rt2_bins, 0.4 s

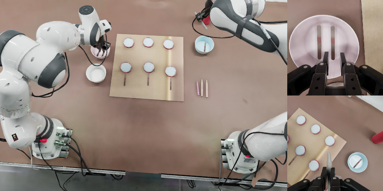R 522 -229 381, 22 18 -96, 63 -77 0, 10. L 507 294 56, -2 -3 -100, -19 -98 3, 21. Camera -150 0 1206, 31 2 -95, 7 -100 1

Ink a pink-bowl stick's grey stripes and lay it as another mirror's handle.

0 128 128 128 128 128 128 255 128 128 118 128 128 128 196
